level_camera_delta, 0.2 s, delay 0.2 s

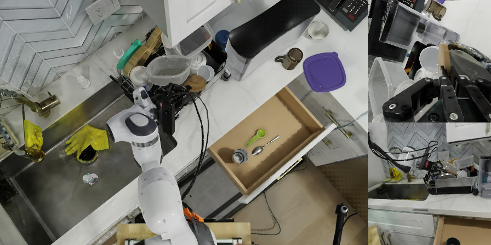R 9 1228 394, 74 36 56, -1 85 -53, 9. Camera 1642, 0 98 21, 100 0 0

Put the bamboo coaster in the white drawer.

R551459462503502501491
